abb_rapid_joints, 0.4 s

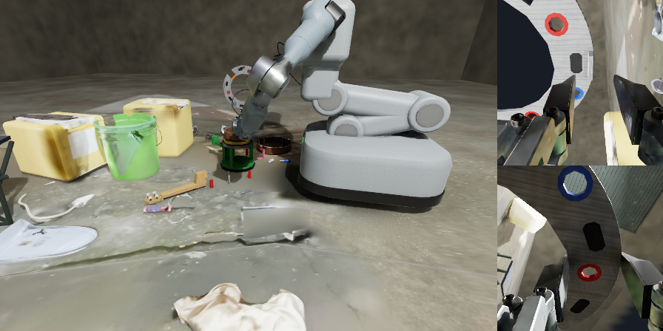R joints -14 6 -56 111 -68 17 55, 333 -109 522, 20 98 8, -43 2 90, 41. L joints 24 -42 64 -89 56 -5 -43, 374 -60 325, 29 -95 6, 13 -2 -99, 30. Camera 43 1275 603, 20 -89 -40, -98 -22 0
T_ROB_R: MoveAbsJ [-13.5,6.0,-56.3,111.3,-67.7,17.1,55.4], vmax, fine, tool0;
T_ROB_R: g_MoveTo 41.4;
T_ROB_L: MoveAbsJ [24.1,-42.5,64.3,-88.9,56.4,-4.9,-43.4], vmax, fine, tool0;
T_ROB_L: g_MoveTo 30.1;

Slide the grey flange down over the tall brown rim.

T_ROB_R: g_MoveTo 0.0;
T_ROB_L: MoveAbsJ [23.6,-44.8,63.9,-88.6,55.9,-4.5,-41.3], vmax, fine, tool0;
T_ROB_L: g_MoveTo 26.1;
